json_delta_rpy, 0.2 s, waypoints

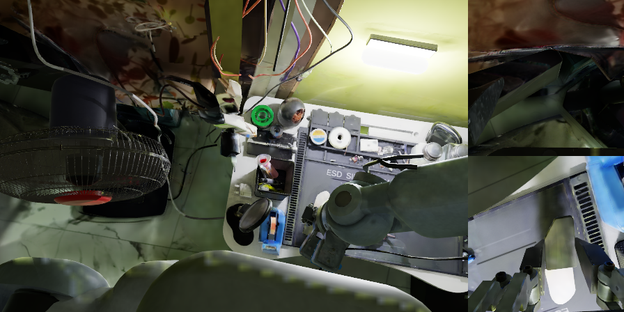R 213 -119 51, 1 6 -100, 26 96 6, 29. L 424 564 161, 50 -30 -82, -51 -86 0, 101. Camera 107 36 974, 23 5 -97, 21 -98 0

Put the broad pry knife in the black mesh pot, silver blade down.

{"right": {"position": {"x": 8.4, "y": 4.7, "z": 32.7}, "rotation": {"roll": 6.1, "pitch": 4.6, "yaw": -5.8}, "grip": 0.00}}
